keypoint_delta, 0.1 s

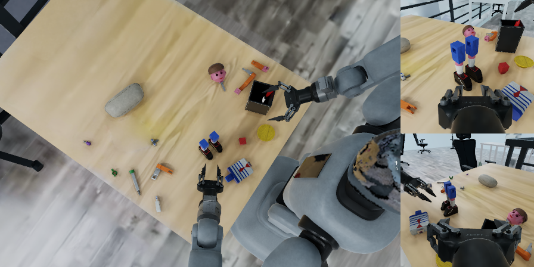R 216 1191 373, -87 49 -11, -13 -1 99, 101. L 24 1287 169, 6 59 81, 100 0 -8, 43. Camera 1356, -1 97 22, 100 1 0

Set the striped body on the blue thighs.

R537505499488503514512505525 L500500500495500500504500500
